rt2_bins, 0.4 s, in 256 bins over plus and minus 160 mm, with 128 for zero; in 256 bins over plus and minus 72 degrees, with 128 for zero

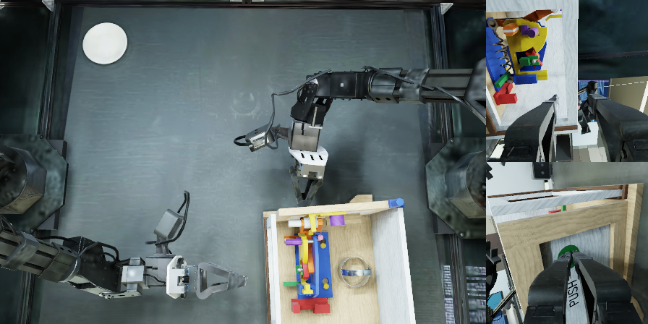R -49 -105 109, -87 11 -48, 48 -5 -88, 0. L -176 7 156, 4 -100 4, 1 4 100, 31. Camera -122 3 857, 20 0 -98, 1 -100 0

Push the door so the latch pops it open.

0 135 127 128 128 129 124 255 128 128 128 128 128 128 123
